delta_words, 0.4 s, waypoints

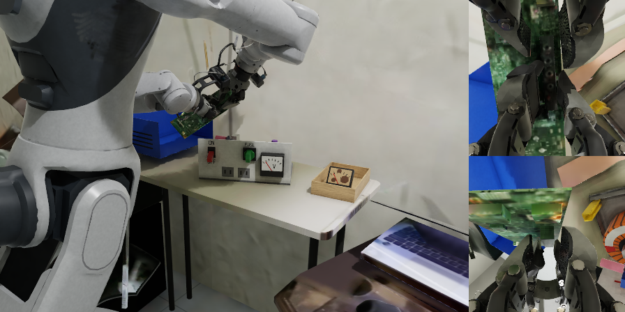R -33 262 1286, -46 83 32, 62 56 -56, 27. L -62 280 1268, 43 38 82, 59 57 -57, 13. Camera 445, 0 32 95, 100 0 0

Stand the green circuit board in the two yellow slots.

R right 1 down 1 near 2 tipaway 2 cw 1 tipright 3 close 1 L right 0 tipaway 0 close 13
